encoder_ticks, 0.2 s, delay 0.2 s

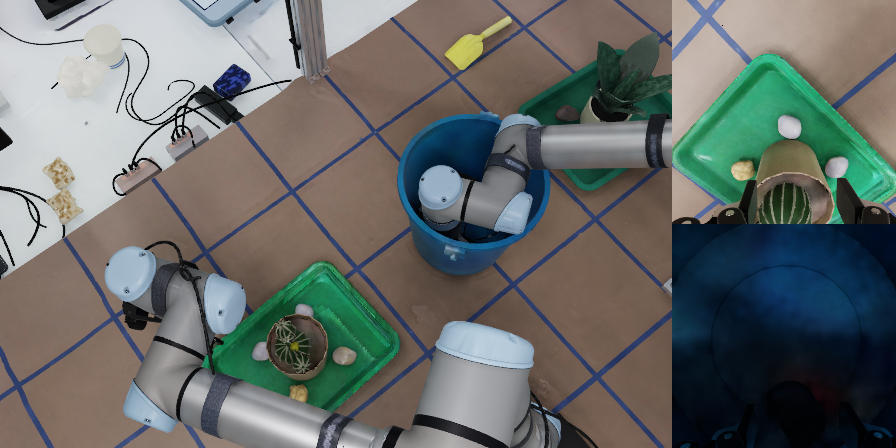R joints 123 -58 90 -117 -96 114, 471 57 44, -6 -14 -99, -98 -16 8, 61. L joints -58 -109 -81 -92 86 -17, 560 545 233, -13 -16 -98, 75 -66 0, 57. Camera 158 520 1454, 32 -20 -93, -61 -79 -4
3445,1390,3077,722,960,3341,61,1386,813,1128,1002,3026,1860,57

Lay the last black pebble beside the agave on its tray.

3447,1403,3086,697,959,3349,60,1386,813,1128,1002,3026,1860,57
